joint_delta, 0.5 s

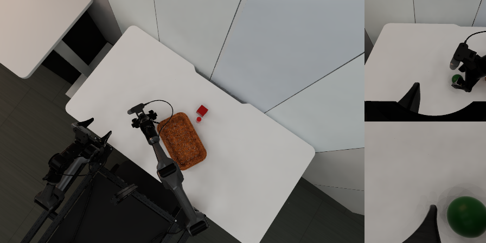R joints 55 160 -129 1 43 0, 287 223 41, 21 37 -91, 87 -49 0, 75. L joints -7 0 -23 -1 58 -2, 125 305 288, 87 -5 -48, -2 -100 7, 100. Camera 213 -84 1403, 12 8 -99, 55 -83 0

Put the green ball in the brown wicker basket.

R500535455495521509499
